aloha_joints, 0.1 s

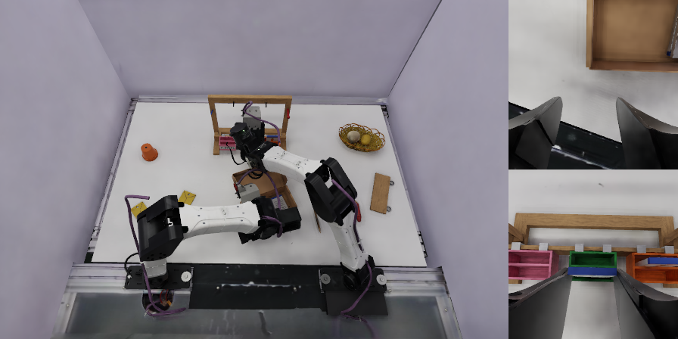R joints 43 126 96 -5 38 22, 478 26 116, 88 0 -47, 0 -100 0, 44. L joints -75 106 78 -67 -29 -98, 140 11 85, 45 20 -87, 40 -92 -1, 61. Camera -149 10 974, 50 0 -87, 1 -100 1
[-1.311, 1.845, 1.368, -1.171, -0.514, -1.719, 0.68, 0.758, 2.203, 1.669, -0.092, 0.662, 0.380, 0.48]

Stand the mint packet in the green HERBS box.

[-1.311, 1.845, 1.368, -1.171, -0.514, -1.719, 0.67, 0.760, 2.214, 1.658, -0.071, 0.662, 0.381, 0.34]
